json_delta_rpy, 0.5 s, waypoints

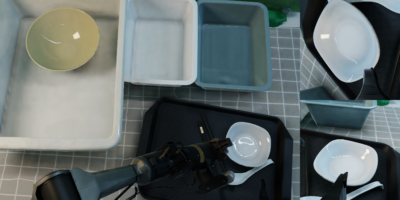R 176 -282 125, 94 9 -33, 12 -99 7, 100. L 252 -128 83, 29 -58 -76, -33 69 -65, 31. Camera 14 36 1015, 37 3 -93, 8 -100 0

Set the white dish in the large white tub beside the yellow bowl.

{"right": {"position": {"x": 0.0, "y": 0.0, "z": 0.1}}, "left": {"position": {"x": 21.0, "y": -37.2, "z": -47.8}, "rotation": {"roll": 0.0, "pitch": 0.5, "yaw": -0.1}, "grip": 0.26}}
